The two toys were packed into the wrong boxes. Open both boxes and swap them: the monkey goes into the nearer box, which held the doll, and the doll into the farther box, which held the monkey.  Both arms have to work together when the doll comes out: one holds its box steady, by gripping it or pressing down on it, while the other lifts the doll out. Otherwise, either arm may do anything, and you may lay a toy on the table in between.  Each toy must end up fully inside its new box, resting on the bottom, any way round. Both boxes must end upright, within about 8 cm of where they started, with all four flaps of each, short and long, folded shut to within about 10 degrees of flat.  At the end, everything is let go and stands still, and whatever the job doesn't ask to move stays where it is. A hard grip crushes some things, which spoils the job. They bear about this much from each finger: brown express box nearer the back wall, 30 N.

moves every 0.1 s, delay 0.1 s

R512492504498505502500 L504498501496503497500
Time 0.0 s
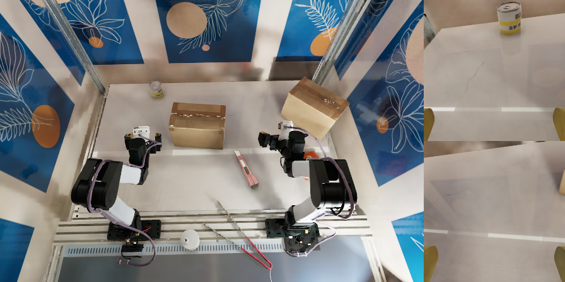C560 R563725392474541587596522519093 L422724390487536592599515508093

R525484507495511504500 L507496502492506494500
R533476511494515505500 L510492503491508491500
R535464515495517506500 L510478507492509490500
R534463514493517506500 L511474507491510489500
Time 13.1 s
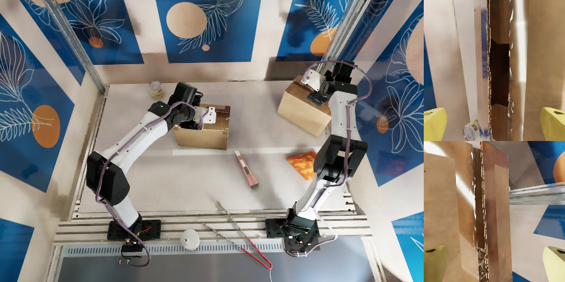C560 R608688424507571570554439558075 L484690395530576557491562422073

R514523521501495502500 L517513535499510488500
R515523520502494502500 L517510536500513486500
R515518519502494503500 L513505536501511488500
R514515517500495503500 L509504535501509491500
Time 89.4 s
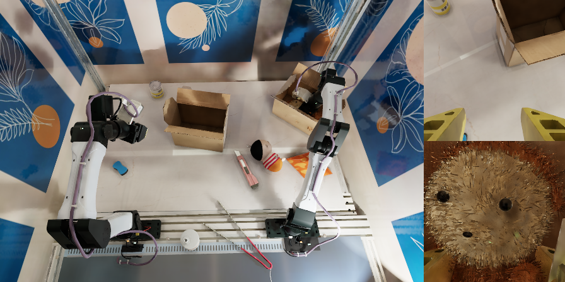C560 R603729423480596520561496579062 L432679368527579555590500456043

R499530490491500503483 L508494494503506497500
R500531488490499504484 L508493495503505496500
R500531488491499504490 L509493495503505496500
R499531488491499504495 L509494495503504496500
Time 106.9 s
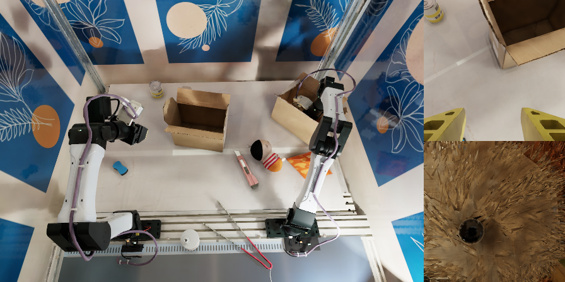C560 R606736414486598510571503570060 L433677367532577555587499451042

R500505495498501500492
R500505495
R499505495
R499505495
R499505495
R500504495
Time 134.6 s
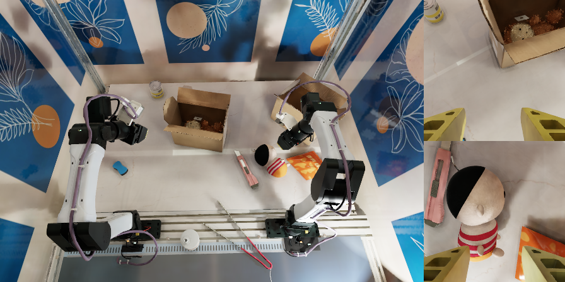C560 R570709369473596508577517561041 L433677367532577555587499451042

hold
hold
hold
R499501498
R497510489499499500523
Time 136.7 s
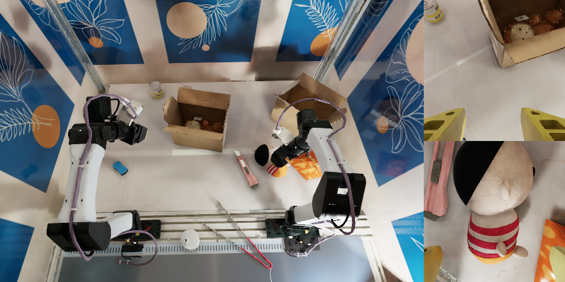C560 R568718359473596508577516562085 L433677367532577555587499451042

R499505496
R499504496
R499502498
hold
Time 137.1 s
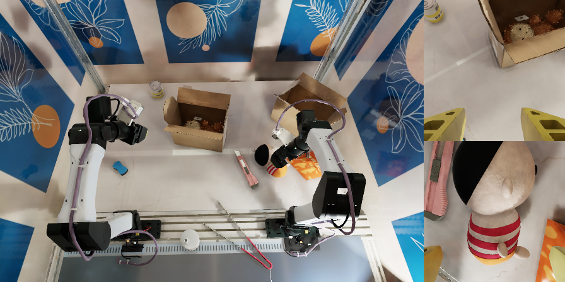C560 R568719358473596507577517561085 L433677367532577555587499451042

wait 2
R498514501495499505500
R496528502491499508500
R494538503488499512500
R494539502489499512500
R494526503494499510500
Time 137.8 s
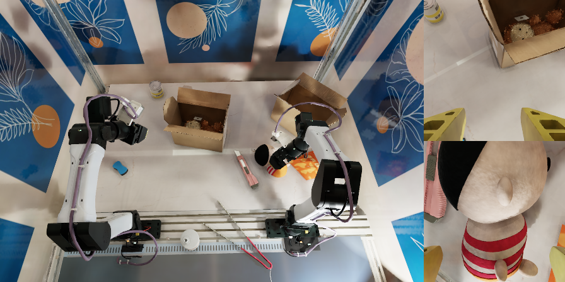C560 R567728358468595497576528559085 L433677367532577555587499451042

R491519503498499507500
R490516502499499505500
R490515501499499504500
R491515500498500504500
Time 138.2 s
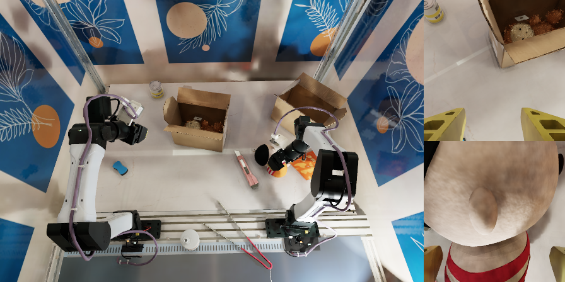C560 R566734358463593495575533557085 L433677367532577555587499451042

R490513500498500503500
R490513499498500503500
R490512498498500503500
R492511498498500503500
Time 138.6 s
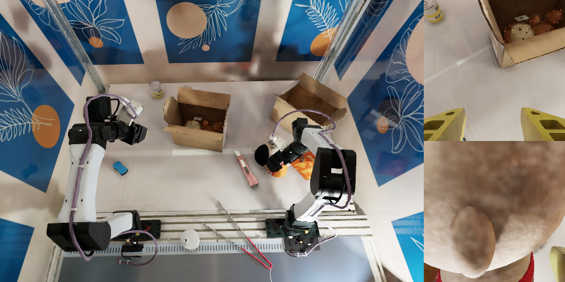C560 R565737358463593495574533558085 L433677367532577555587499451042

R493506498499500503500
R494501498500500502500
R494500498499500502491
R494499499499500502491
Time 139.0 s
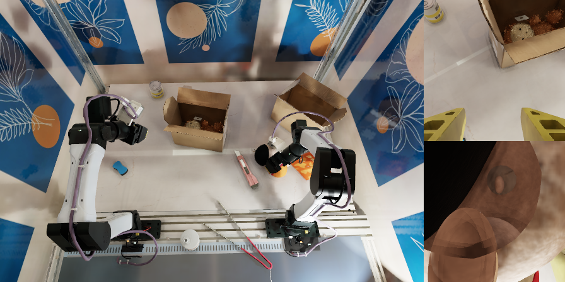C560 R565739358462592496574533558084 L433677367532577555587499451042

R494498500500500502482
R495498500500500502486
R495498500500501502492
R496498499
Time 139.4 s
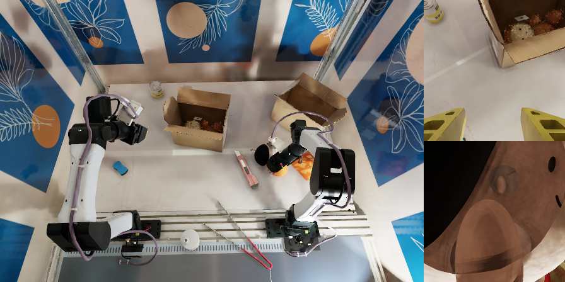C560 R564739358462592496574533558065 L433677367532577555587499451042

R496498499
R497498500
R499499500500500501491
R500499500500500500491
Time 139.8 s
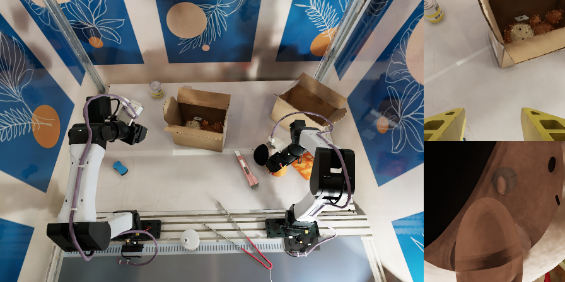C560 R563738357461592495574534558063 L433677367532577555587499451042

R501499500500500500482
R501499500500500500482
R501499500500500500484
R501499500500500500491
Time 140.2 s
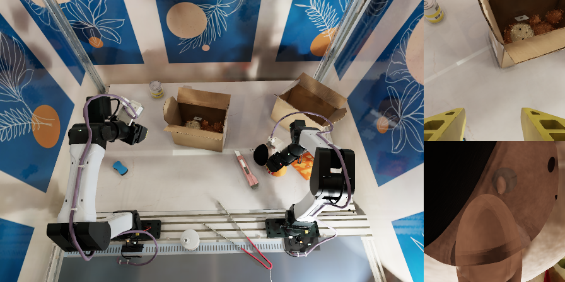C560 R563738357461592495574535558057 L433677367532577555587499451042

R504485496500499500491
R507470492499499500491
R513457493499499499490
R519450497
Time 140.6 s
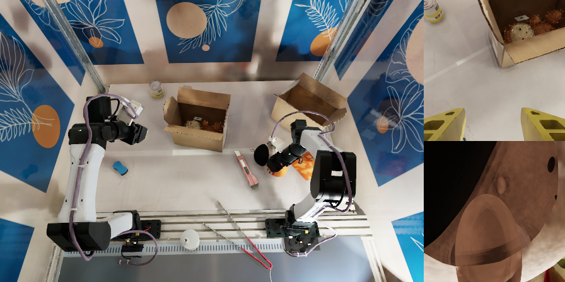C560 R563734356461592496574535558057 L433677367532577555587499451042

R524448503502499497490
R526449505502499495490
R526446511506500494490
R527444517509502492490
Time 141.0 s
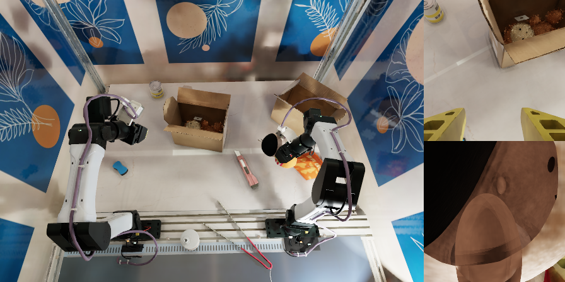C560 R569718360461592503576530558057 L433677367532577555587499451042

R529445520511503492490
R529447522511504492490
R530448523512505492490
R530450525512506491490
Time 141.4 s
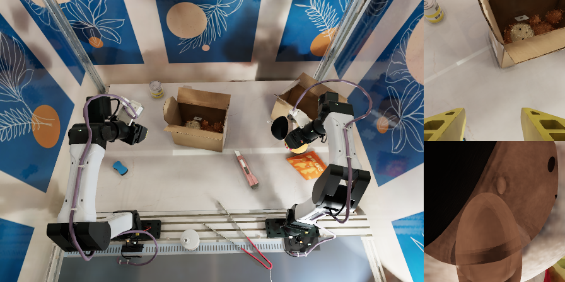C560 R576699369465592519580518558057 L433677367532577555587499451042

R529451528512505492490
R529453532512504494490
R531457537513503495490
R532460540513502496490
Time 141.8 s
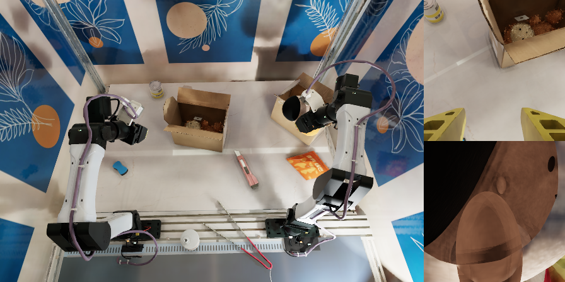C560 R583680378472589536583504555057 L433677367532577555587499451042

R530473542512498498490
R528486543511494500490
R526498541509492501490
R526504542510490500490
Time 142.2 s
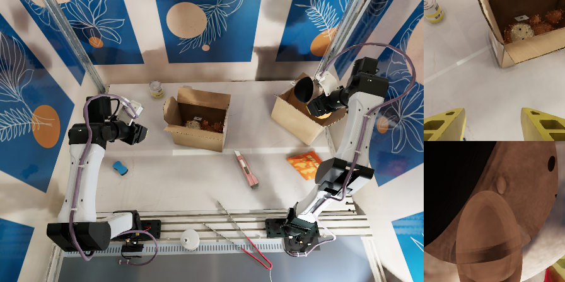C560 R592670389473584548584496554057 L433677367532577555587499451042

R526505544512488498490
R525505543513488497490
R524504541514489496490
R521504538514490496490
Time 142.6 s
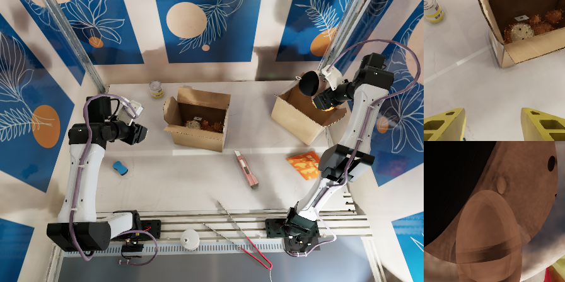C560 R599673399468580550579493561057 L433677367532577555587499451042

R518503534513490495490
R517502532512491495490
R516503529511493496490
R515504525510494496490
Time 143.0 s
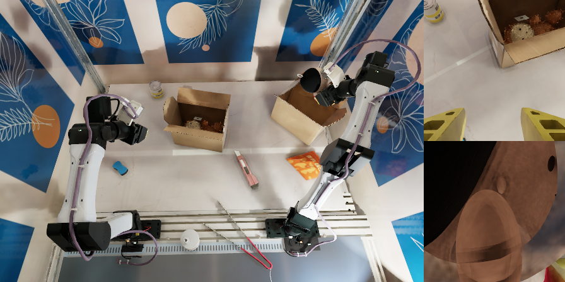C560 R602674405466577554574487566057 L433677367532577555587499451042

R514504523509495497490
R514504523508496497490
R515505523508496497490
R515505523508496497490
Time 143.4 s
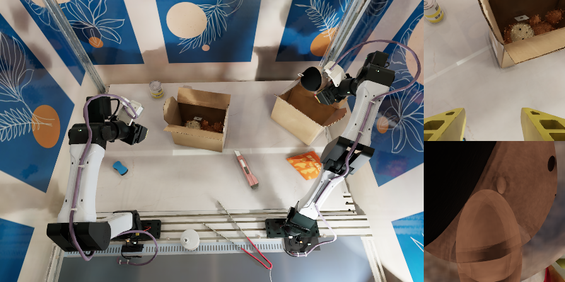C560 R603675408464575555571484568057 L433677367532577555587499451042

R514504520507497497490
R512502518507498497490
R511501516506498497490
R510501514505498497490
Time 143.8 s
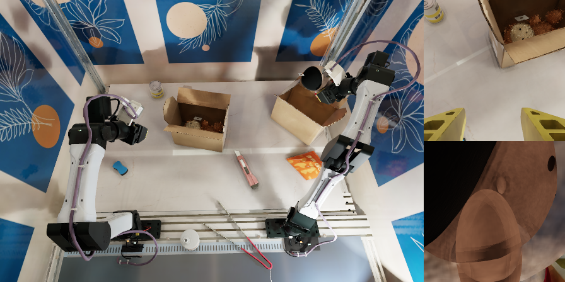C560 R604676410463574556570482569057 L433677367532577555587499451042

R510502514505499498490
R509504512504499498490
R508505510503499499490
R506504508
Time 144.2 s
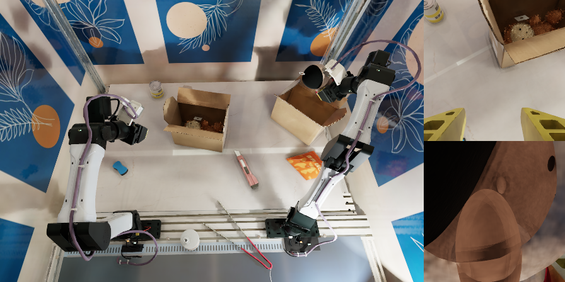C560 R605675412464573558569479569057 L433677367532577555587499451042

R504501505
R501497503
R500495501
R499496500
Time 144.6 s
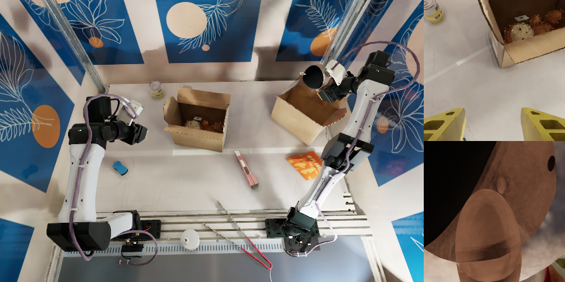C560 R607677414464573558568478570057 L433677367532577555587499451042

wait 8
R499515496494501499490
R498530493489501498490
R498544490484502497490
R500544489485502496490
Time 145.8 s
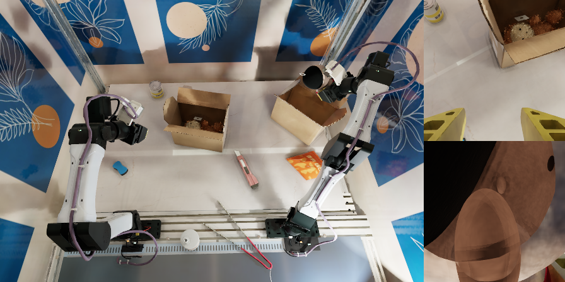C560 R607679413463574556569481570057 L433677367532577555587499451042

R500544491483503494490
R500544493482503492490
R501541494482504492490
R502551495477505492490
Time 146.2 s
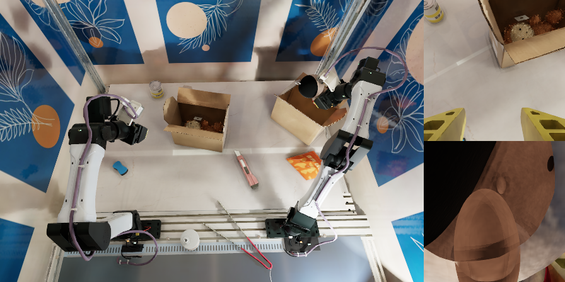C560 R606689412467582547569487571057 L433677367532577555587499451042

R504558494472506491490
R503559493472506490490
R501556490474505490490
R499553487476504491490
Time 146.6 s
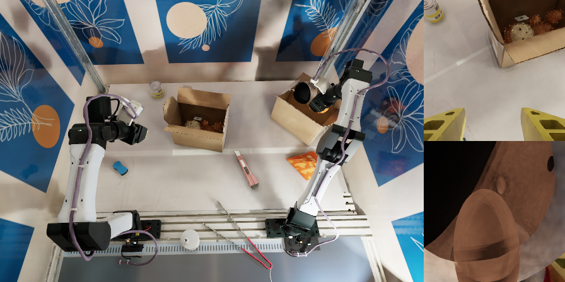C560 R606703415473591533570495572057 L433677367532577555587499451042

R501550489478504491490
R502550495482503491490
R502548497485503492490
R502536496488503493490
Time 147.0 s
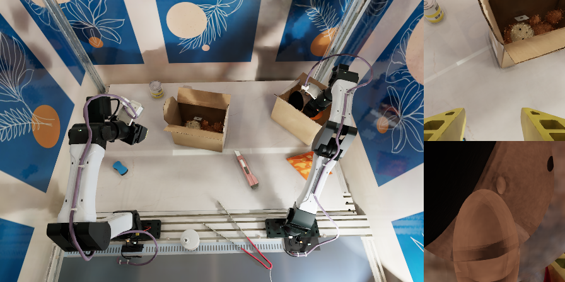C560 R605717415478596519570501571057 L433677367532577555587499451042

R501532497491503494490
R501531497492502494490
R500532497492502495490
R499530495493502495490
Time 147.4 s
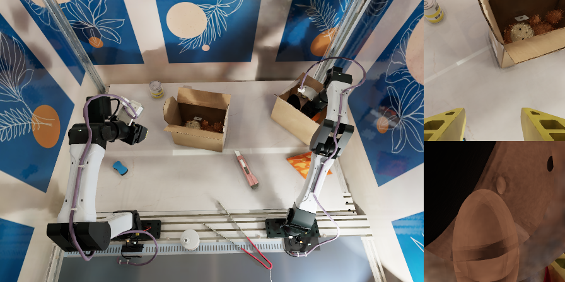C560 R605722416481597517571502571057 L433677367532577555587499451042

R499527494494502495490
R499526492494502495490
R501518493496502495490
R501512494497502495490
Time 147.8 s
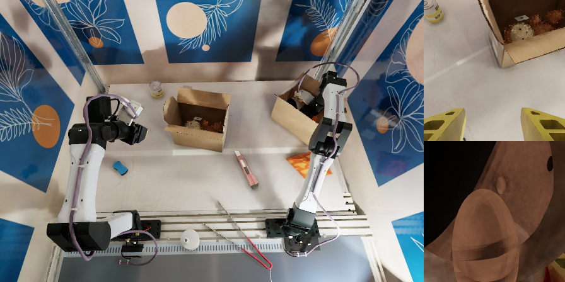C560 R604730416481597514571504570056 L433677367532577555587499451042

R502508494497502495490
R502502493497502495508
R501500491497501495500
R502502491497501497514
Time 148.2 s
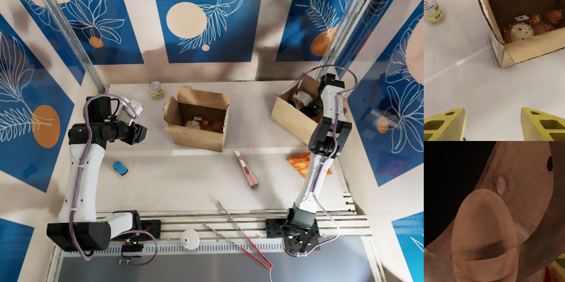C560 R604733417482597515571503570057 L433677367532577555587499451042

R503502492498500498509
R504499493498500498500
R503499492497500498500
R501499492497500498500
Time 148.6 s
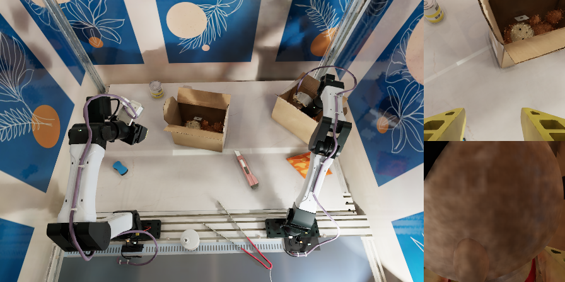C560 R604733417482597515571503570067 L433677367532577555587499451042

R501499493498500498500
R501499493498500498500
R501499493498500498500
R501499492497500498500
R502498493498500498500
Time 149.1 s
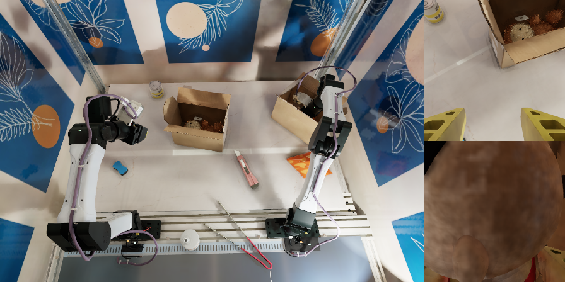C560 R604734417482597514571503570067 L433677367532577555587499451042

R502497494
R502497495
R502498497
R502500498
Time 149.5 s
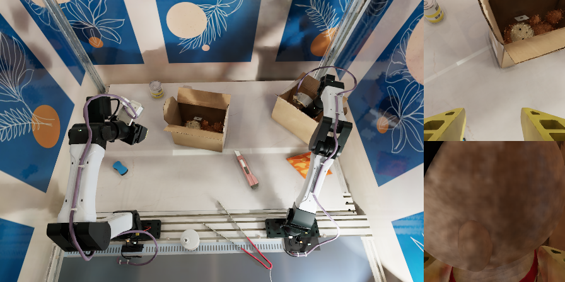C560 R604733416483597514571503570067 L433677367532577555587499451042

R501501498
hold
hold
hold
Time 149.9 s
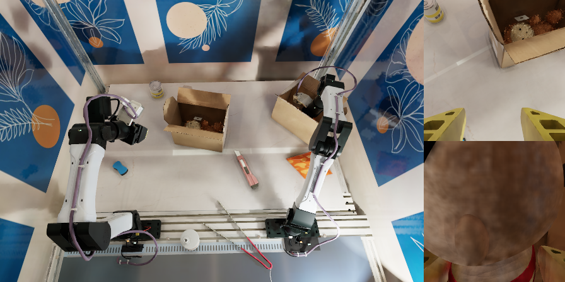C560 R605733416484598514571502570067 L433677367532577555587499451042

hold
R500486495500500502500 L511499510502508502492
R500472491501499504500 L522497520502516505492
R500472493501499504500 L521496520503516505495
R501463496504499505500 L523494523504519506492
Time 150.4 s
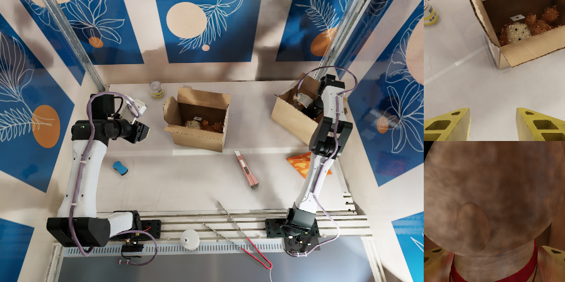C560 R605731414483598512571504570067 L437678370534578552584500445035

R500459499505499506500 L524494521506522507493
R498454499508499508500 L529492524506525508490
R497449500511499509500 L530497522505526508493
R495459499510499509500 L523498515504521506500
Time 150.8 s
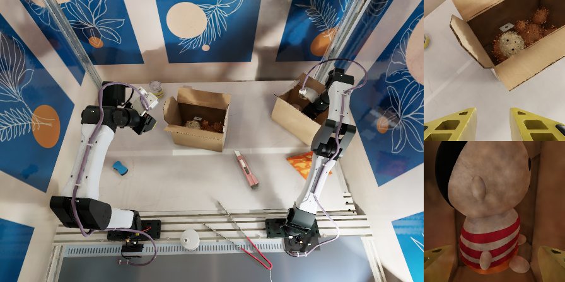C560 R606720413481597516571502571067 L444677378539579548571507430023

R496456501512499509500 L523500512503521506493
R496453503515499509500 L525501512503522506494
R496458504514499508500 L523501511502520505500
R497454508516498505500 L523505510502520505494
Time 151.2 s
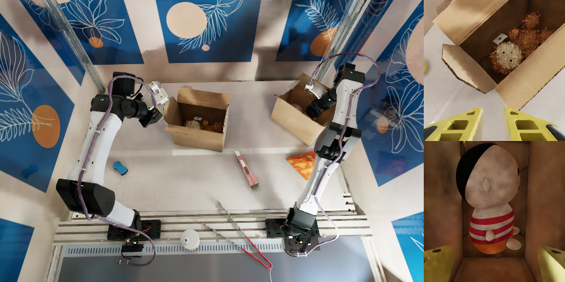C560 R607709412477594524571499571067 L451676384542579544557515419015

R496451513518497502500 L522505508501519505494
R495448516520497500500 L524505509502521505500
R492445513520498498500 L528506511502523505500
R490442511520499496500 L530509511502525505500
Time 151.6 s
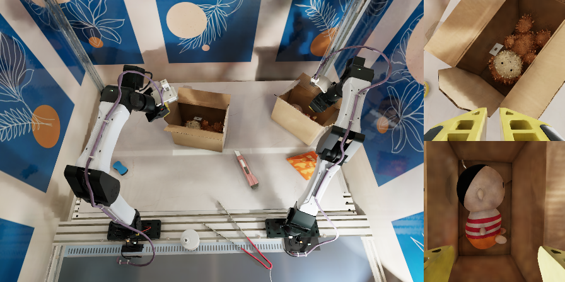C560 R607697413477591536570490571067 L457677389545580539541520411009

R491452511518499497500 L525508507501521504500
R493469513513499499500 L526511507501522504500
R495486514509499501500 L528511507502524505500
R496497515506499502500 L524509505501520503500
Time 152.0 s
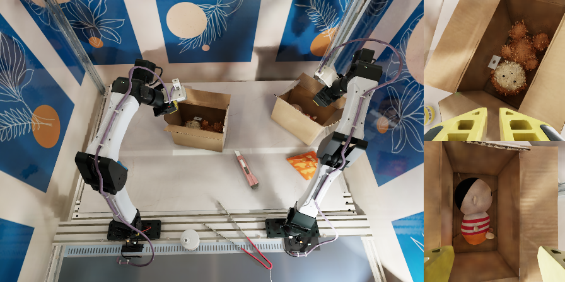C560 R607683412482587546569478569067 L465679394548581533522525406009

R496498515505499502500 L524513502500520503500
R496498515505499502500 L521513499499519503500
R496498515505499502500 L522512501500519503500
R496498514505499502500 L518512499499516502500
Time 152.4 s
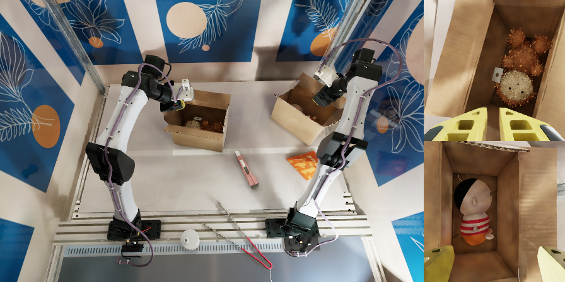C560 R606683412482586547569477569067 L472681398551582528505529405009

R497500512504500502500 L514512498498514502495
R499502508 L512509498498512502495
R500504505 L512508499498511502500
R500506502 L512509498497511502500
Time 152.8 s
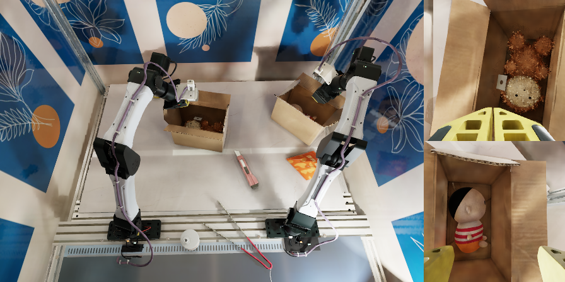C560 R605681415481584551568474568067 L475682400552582525495532405000

R500506501 L511511497497511502500
R500504500 L510511497496511502500
R500503499 L509512496496510502500
R500502499 L508511494495508501500
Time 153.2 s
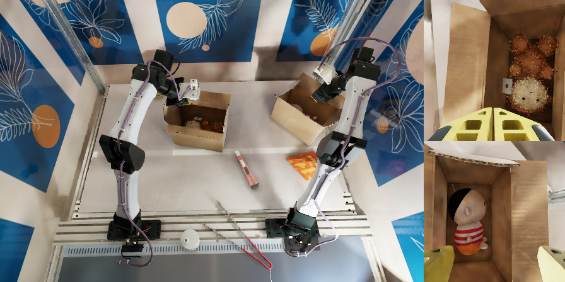C560 R606682416480584551569475568067 L478682403552582523487534407000

R500502499 L505511491494506501500
R500502499 L504510491495505500500
R500502499 L504509492495504500500
R500502499 L504509492495504500500
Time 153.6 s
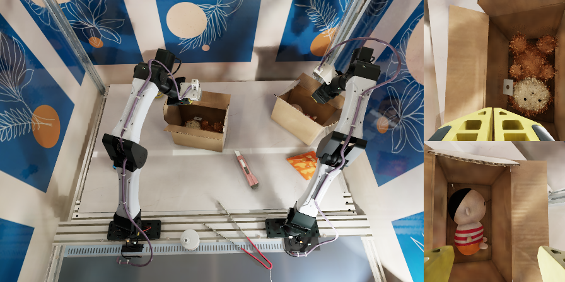C560 R606682416480584551569475568067 L478682403552583522484534407000

R500502499 L504509492495504500500
R500501499 L504508494496503500500
R500502499 L503507496497502500500
R500501499 L502503498
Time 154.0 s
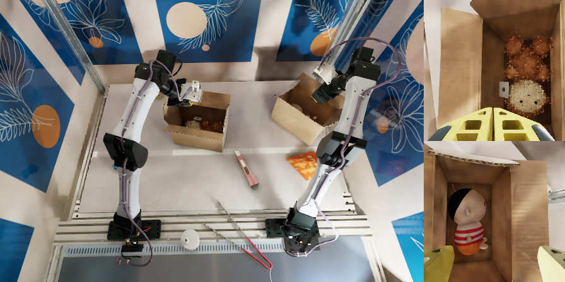C560 R606682416480584551569475568067 L479684402552583518482532407000

hold
hold
hold
hold
